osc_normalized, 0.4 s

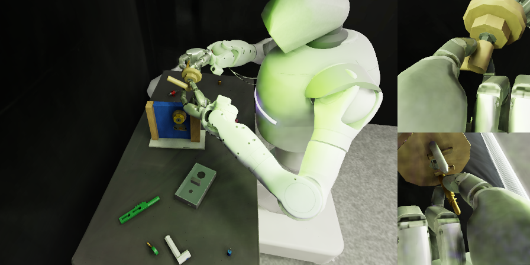R 449 -69 361, 21 98 -2, -95 21 24, 6, tips -45 -84 193, -43 -96 192, -29 -73 101, -9 -76 96, 11 -84 87. L 441 -6 328, 22 -87 44, 42 -32 -85, 19, tips -43 83 193, -44 111 194, -23 80 98, -2 81 92, 15 86 84. Camera 364 727 826, 4 -70 -72, -100 -5 0

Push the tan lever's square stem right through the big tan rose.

[0.004, 0.034, -0.011, 0.000, 0.000, 0.000, 1.00, 0.000, 0.000, 0.000, 0.000, 0.000, 0.000, 0.000, 0.000, 0.000, 0.000, 0.000, 0.000, 0.000, 0.000, 0.000, 0.000, 0.000, 0.000, 0.000, 0.000, 0.000, 1.00, 0.000, 0.000, 0.000, 0.000, 0.000, 0.000, 0.000, 0.000, 0.000, 0.000, 0.000, 0.000, 0.000, 0.000, 0.000]
